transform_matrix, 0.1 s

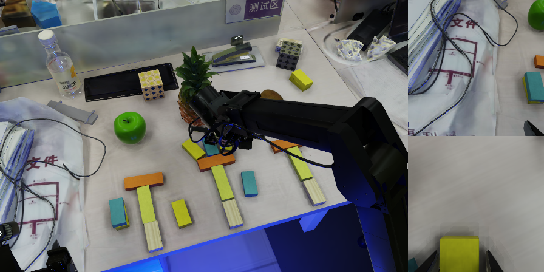R 465 -137 14, 44 -21 -87, -41 -91 0, 37. L 234 285 164, 82 1 -57, 1 -100 0, 87. Camera 3 52 720, 56 -15 -82, -27 -96 0
right matrix: 0.794 -0.414 0.444 0.465 -0.359 -0.910 -0.207 -0.137 0.490 0.005 -0.872 0.014; gripper: 0.037
left matrix: 0.575 0.005 0.818 0.234 0.001 -1.000 0.006 0.285 0.818 -0.003 -0.575 0.164; gripper: 0.087

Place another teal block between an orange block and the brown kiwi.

right matrix: 0.795 -0.411 0.446 0.455 -0.356 -0.912 -0.205 -0.135 0.491 0.005 -0.871 0.030
left matrix: 0.574 0.005 0.819 0.234 0.000 -1.000 0.006 0.285 0.819 -0.004 -0.574 0.164; gripper: 0.088
